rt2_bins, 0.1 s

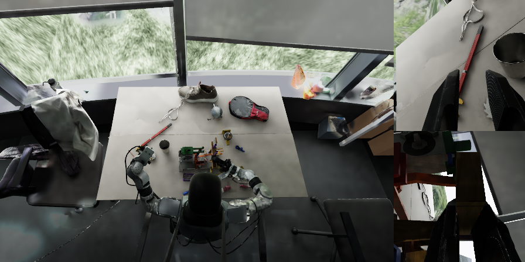R 279 -46 130, 39 91 16, 2 -19 98, 11. L 303 300 153, 89 -14 -43, -36 -81 -47, 24. Camera -92 37 1154, 46 1 -89, 7 -100 2

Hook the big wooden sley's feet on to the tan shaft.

0 128 128 125 128 128 128 255 128 128 128 128 128 128 180
